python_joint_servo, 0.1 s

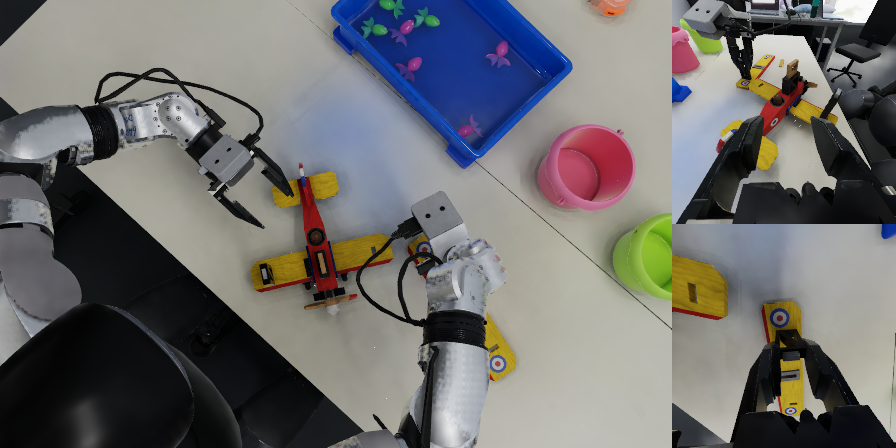R joints -82 -41 84 31 35 44 47, 338 -141 47, 6 15 -99, 94 -35 0, 28. L joints -45 62 -69 17 -52 -30 -56, 234 76 96, -3 -94 -34, -100 2 1, 49. Camera 192 -68 905, 10 8 -99, 65 -76 0
right.servo_j([-1.439, -0.722, 1.459, 0.544, 0.616, 0.765, 0.814])
right.gripper.move(0.028)
left.servo_j([-0.793, 1.084, -1.199, 0.301, -0.912, -0.523, -0.977])
left.gripper.move(0.049)

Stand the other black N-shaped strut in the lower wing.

right.servo_j([-1.447, -0.741, 1.471, 0.528, 0.598, 0.719, 0.837])
right.gripper.move(0.000)
left.gripper.move(0.050)
